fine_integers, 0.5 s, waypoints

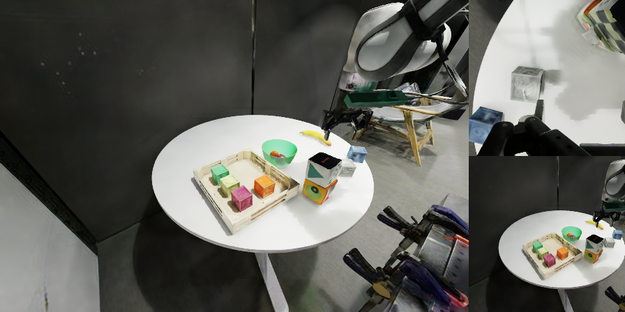R 501 -103 179, -1 -3 -100, 62 78 -3, 80. Camera 277 484 476, 69 -45 -57, -57 -82 -4
50105,-10254,17913,10339,29599,-544,7970

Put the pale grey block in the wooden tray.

47110,-17915,11061,12171,28936,6,8004
